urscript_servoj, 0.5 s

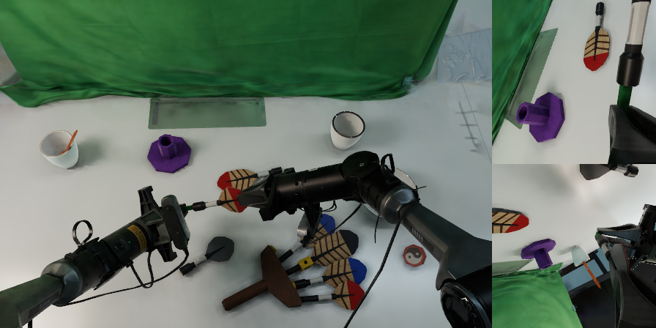R joints 19 105 -67 67 47 105, 338 0 154, 10 84 -54, -80 39 45, 2. L joints -18 92 -31 39 -26 22, 348 131 79, 66 -46 -59, -74 -31 -60, 7. Camera 12 15 824, 51 -2 -86, -1 -100 2
servoj([0.3233, 1.8359, -1.1760, 1.1671, 0.8144, 1.8305]) # right
rq_move(249) # right
servoj([-0.3224, 1.6028, -0.5398, 0.6770, -0.4547, 0.3914]) # left
rq_move(237) # left

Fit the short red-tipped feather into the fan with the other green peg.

servoj([0.3233, 1.8355, -1.1759, 1.1671, 0.8132, 1.8305]) # right
rq_move(255) # right
servoj([-0.3211, 1.6051, -0.5374, 0.6758, -0.4704, 0.4016]) # left
rq_move(255) # left
